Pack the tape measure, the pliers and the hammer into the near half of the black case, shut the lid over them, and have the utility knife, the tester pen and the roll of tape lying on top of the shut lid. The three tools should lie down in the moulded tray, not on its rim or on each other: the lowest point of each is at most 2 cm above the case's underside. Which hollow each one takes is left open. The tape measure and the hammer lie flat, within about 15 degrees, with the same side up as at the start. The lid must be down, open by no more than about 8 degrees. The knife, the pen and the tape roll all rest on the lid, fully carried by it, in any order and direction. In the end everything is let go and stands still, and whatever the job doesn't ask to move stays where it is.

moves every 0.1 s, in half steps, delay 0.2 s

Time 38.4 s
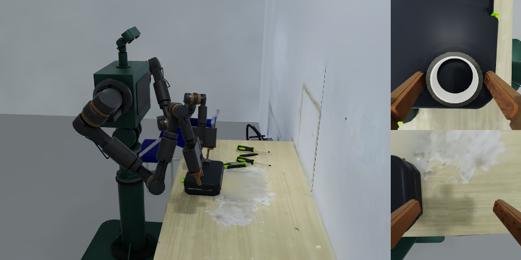C520 R507683602525597497489500401071e463686599 L507696678495596471401499513058e477673751

L540458520510446499500
L549476523512432497500
L557490526510424495500
L559496530505422491500
L560500532503422490500
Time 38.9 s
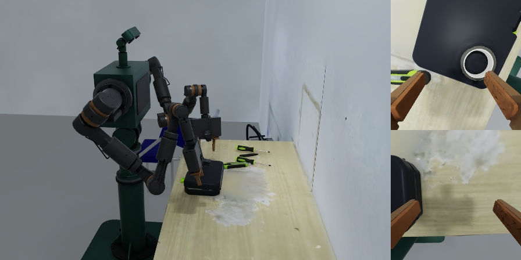C520 R507683602525597497489500401071e463686599 L518687683510597480407502463058e478668746

L559500530501422488500
L559502530499422486500
L553504529494424485500
L549506527490424481500
L543512524486426479500
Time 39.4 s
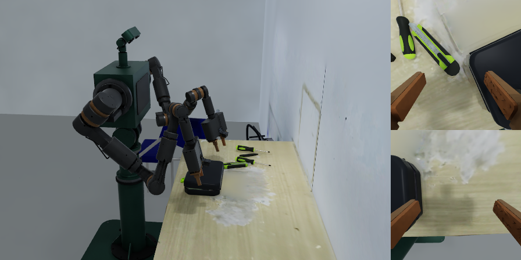C520 R507683602525597497489500401071e463686599 L535686691533594496461510409058e476667744

L538516520486428477500
L543534524488448483500
L545552525493472489500
L528554517497486494500
L509550507
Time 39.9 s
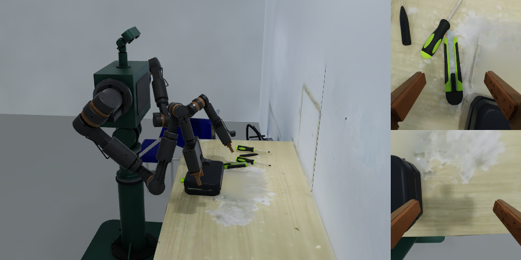C520 R507683602525597497489500401071e463686599 L548693697549587508517500401058e472669743

L502528504
L500508502
hold
hold
L500520498
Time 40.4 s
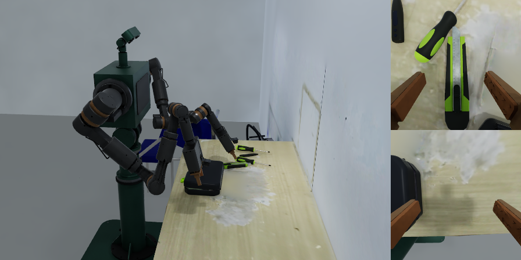C520 R507683602525597497489500401071e463686599 L549699698548587509518500402058e472673746

L498542496
L498550498
L498548500
L498538502
L498530502
L500514502500500500460
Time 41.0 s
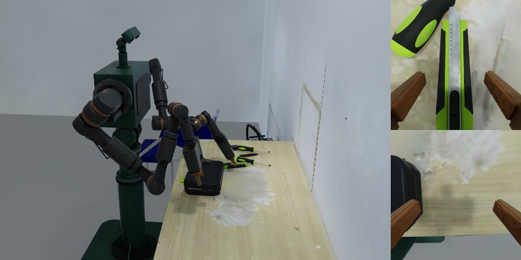C520 R507683602526597497489500401071e463686599 L549710698548587509519500402058e470676748

L500504500500500500460
L500500500500500500460
L500500500500500500465
L500500500500500500465
L500500500500500500465
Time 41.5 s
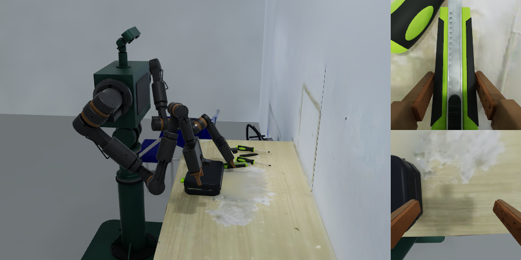C520 R507683602526597497489500401071e463686599 L549713698548587509519500402036e470676749

L501488490
L504476481
L503442490
L500412496
L490416477500508502490
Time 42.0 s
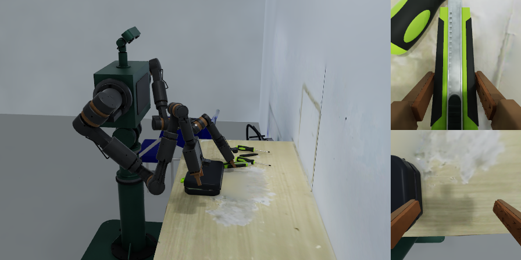C520 R507683602526597497489500401071e463686599 L549707697548587510519501402036e471673746

L476428462503516506490
L474454461503544514490
L476478464506568521490
L476486464506574517490
L474488462501574514490
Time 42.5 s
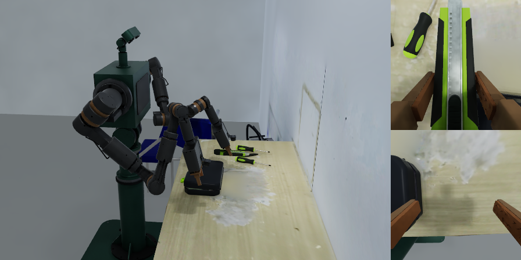C520 R507683602526597497489500401071e463686599 L543691687539592498485504401036e474666742

L470494459499574512490
L469496453497576510490
L467498453492574505490
L467498455490574503490
L470502461488574499490
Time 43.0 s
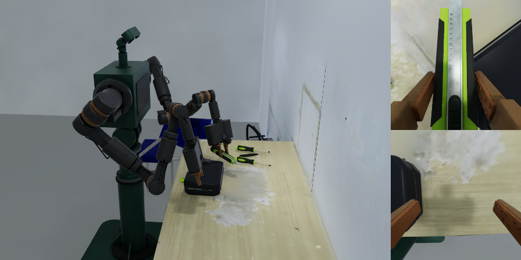C520 R507683602526597497489500401071e463686599 L534690675518595473421498438036e480664745

L474498462483574496490
L477502468481572492490
L479502472479570490490
L477518472487540495490
L476526466496512498490
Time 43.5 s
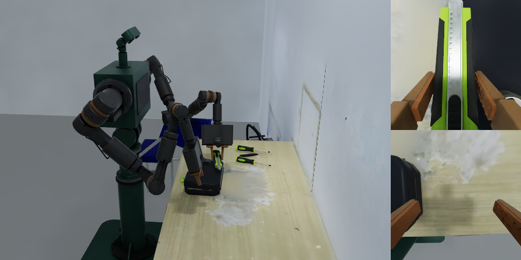C520 R507683602526597497489500401071e463686599 L525690664495588452400498508036e484665750

L484530480
L496528496
L500516502500500500514
L500504500500500500508
L500500498500500500505
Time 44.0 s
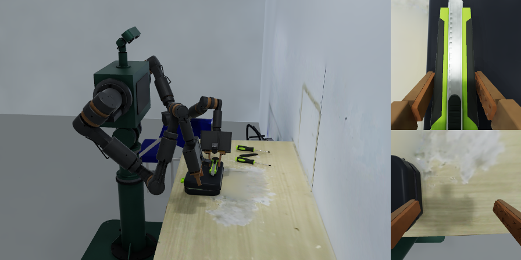C520 R507683602526597497489500401071e463686599 L523696660493587451401499512038e484667751

hold
hold
hold
L500478504
L503458506
L521452526506480503500
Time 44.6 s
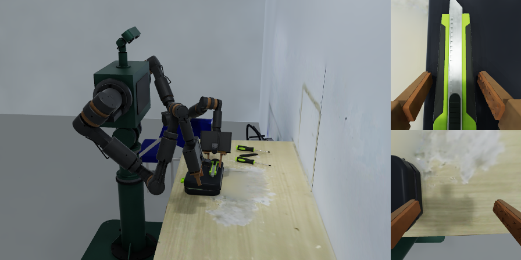C520 R507683602526597497489500401071e463686599 L522696661493587452401499513044e484666750

L537452548515458507500
L551472567517442506500
L563492582519432508500
L565500588517430506500
L563500588514428503500
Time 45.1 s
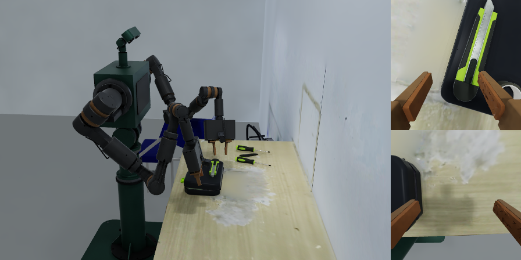C520 R507683602526597497489500401071e463686599 L533686675506593463405494470044e486663750

L563500588512428499494
L563500588510428495494
L563500588505428491500
L564500590503428490500
L561504588501428488500
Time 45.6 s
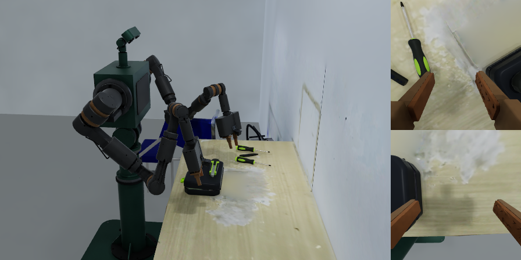C520 R507683602526597497489500401071e463686599 L552686700528595485448502414040e487665753

L559504584500428484500
L552510575496430480495
L547516565494430477495
L538540556496454484500
L533556551499478492500
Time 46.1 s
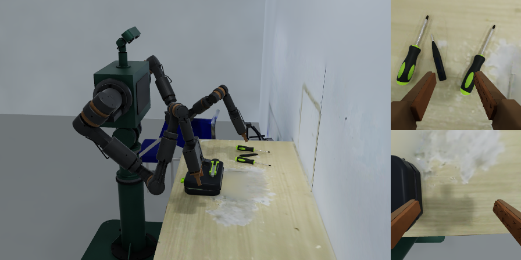C520 R507683602526597497489500401071e463686599 L568687722546588509518501402036e486669756

L520554534500490498500
L505548514
L500526504
L498506502
hold
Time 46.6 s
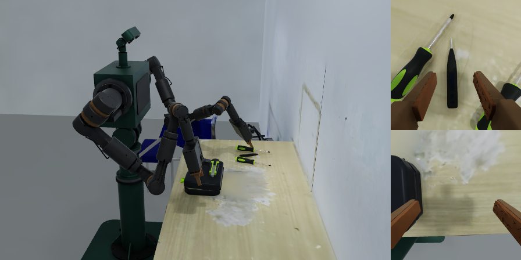C520 R507683602526597497489500401071e463686599 L572700730547587514528500404035e484674760

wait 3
L498520502500498500500
L497540506500496500500
L497548506
L498548502
L498538502
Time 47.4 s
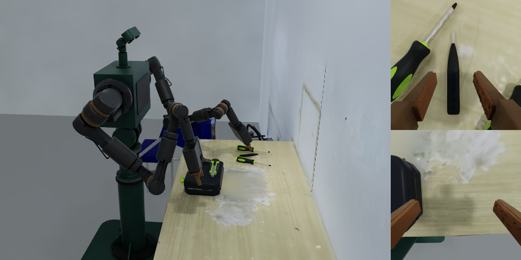C520 R507683602526597497489500401071e463686599 L572706730547587514529500404035e482676762

L498528502
L498516500500500500465
L498504500500500500465
L500500500500500500475
L500500500500500500484
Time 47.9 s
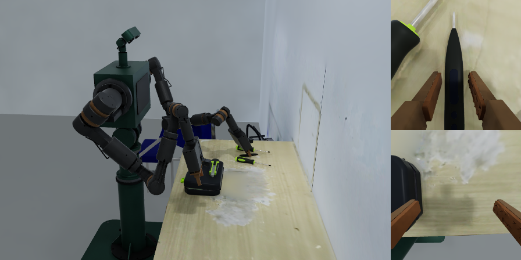C520 R507683602526597497489500401071e463686599 L572712730547587514529500404017e481679763

L500500500500500500484
L500500500500500500484
L500476500
L500456500
L502424498
L502398498
L483406472501518506490
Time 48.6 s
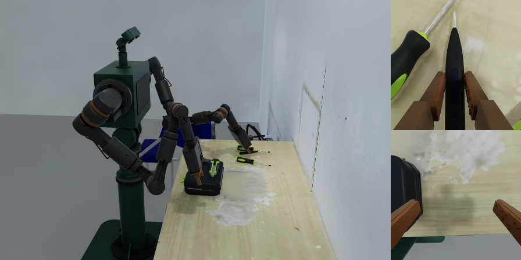C520 R507683602526597497489500401071e463686599 L572704732546587516530502404017e482676762

L460424448503534512490
L436458422504552518490
L417488402504570522490
L413498398502574518490
L411500399500576516490
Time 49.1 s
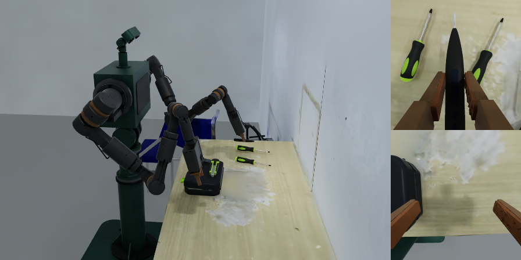C520 R507683602526597497489500401071e463686599 L559688716537593501489506401017e485669755

L411500399497576512490
L411500397495574511490
L409500399493576507490
L411498399488576503490
L409502399486574499490
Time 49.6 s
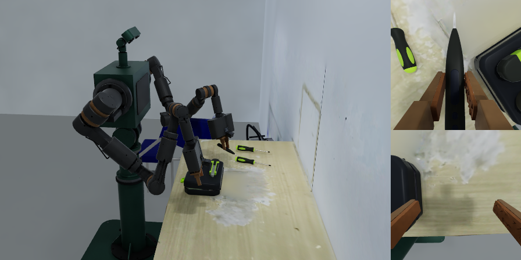C520 R507683602526597497489500401071e463686599 L534688687518596477424498435017e481668749

L411498401483574496490
L414502404481574494490
L414502404477572490490
L441524436483546494490e477514494
L466544465492522497490
